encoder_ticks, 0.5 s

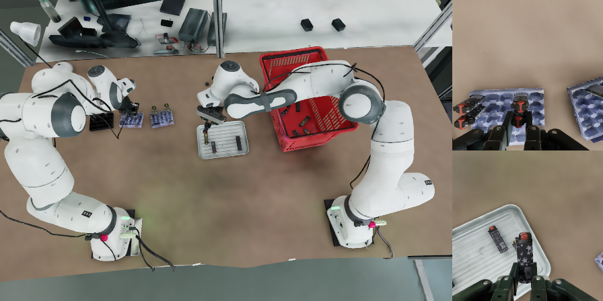R joints 10 51 52 -90 -27 133 -94, 417 84 146, -13 32 -94, 37 89 25, 19. L joints -19 22 13 -129 -16 154 15, 557 488 59, 7 -5 -100, -12 -99 4, 20. Camera -175 15 1166, 41 -1 -91, -5 -100 -1
2161,2624,2638,1019,1740,3562,974,19,1828,2297,2201,575,1866,3803,2219,20

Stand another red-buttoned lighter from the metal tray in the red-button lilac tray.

2080,2721,2754,1057,1969,3661,1104,0,1799,2277,2231,559,1917,3795,2172,31
